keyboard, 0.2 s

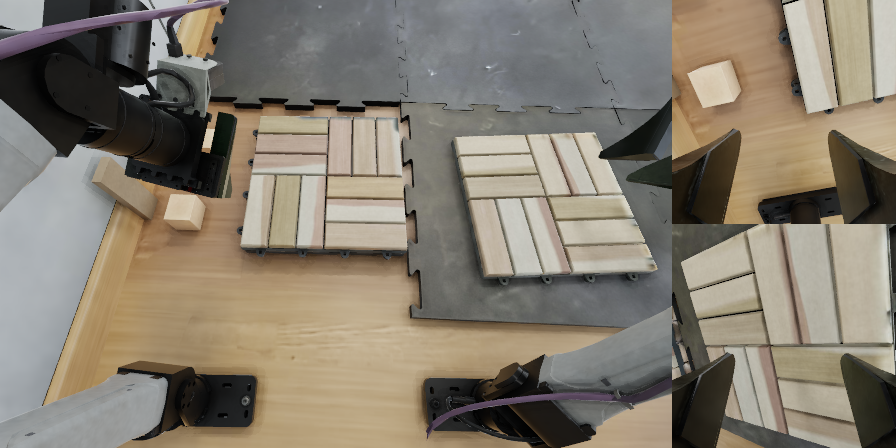R 475 435 299, -34 74 58, 84 52 -16, 87. L -192 379 232, 11 91 41, 96 1 -27, 71. Camera 560, -1 92 40, 100 1 0

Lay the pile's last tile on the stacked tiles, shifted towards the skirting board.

R> d16 f2 s1 i3 q3 l1
